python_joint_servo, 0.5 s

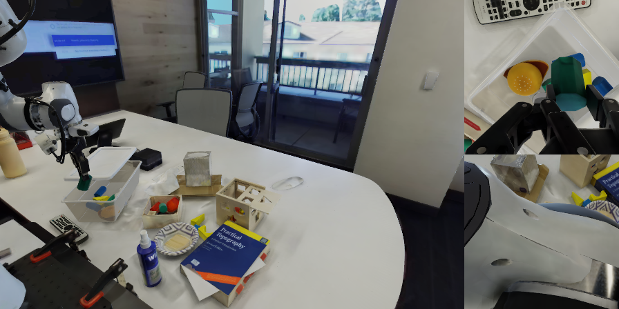R joints 47 30 -6 -127 7 158 49, 411 356 180, 1 0 -100, 25 97 0, 38. Camera -8 -539 658, 78 45 -43, 50 -86 0
arm.servo_j([0.826, 0.528, -0.098, -2.224, 0.116, 2.757, 0.861])
arm.gripper.move(0.038)

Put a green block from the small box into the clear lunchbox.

arm.servo_j([0.804, 0.665, -0.072, -2.184, 0.134, 2.851, 0.848])
arm.gripper.move(0.000)
